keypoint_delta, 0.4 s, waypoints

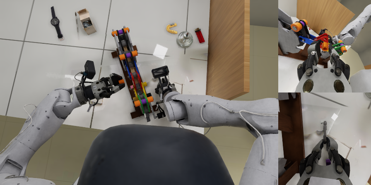R 107 999 263, -18 76 62, 96 0 28, 9. L -71 827 219, 95 -1 32, 28 -50 -82, 23. Camera 1030, 0 98 21, 100 0 0

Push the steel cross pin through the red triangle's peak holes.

R516417498470486498446480507 L500500500494511519506489481
